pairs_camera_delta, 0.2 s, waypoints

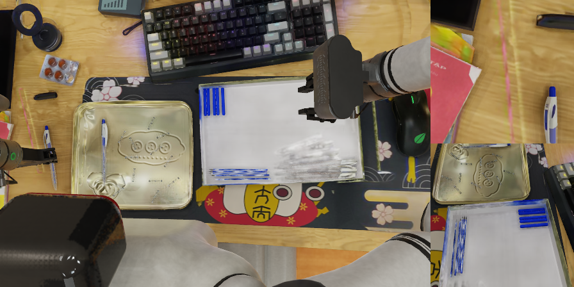R 155 -73 720, -36 8 93, 0 -100 8, 31. L -354 34 909, 15 9 98, 97 -20 -13, 8. Camera 854, -16 -8 -98

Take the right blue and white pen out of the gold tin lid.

R: position x=+0 y=+0 z=+0 rotation rx=+0.1 ry=-0.1 rz=+0.0 grip=-1 | L: position x=+0 y=+0 z=+0 grip=+16
